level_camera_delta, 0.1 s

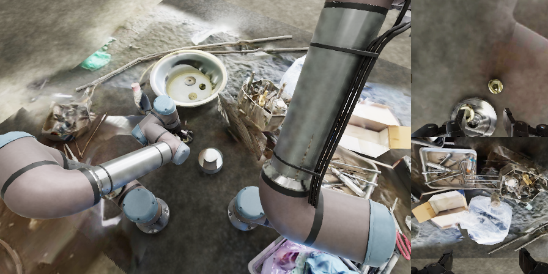R 413 328 467, 26 88 40, -82 -2 57, 87. L -162 953 535, 1 99 13, -93 -4 36, 53. Camera 1037, -2 87 48, 100 2 0

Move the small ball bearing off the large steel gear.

L501499500499501500499
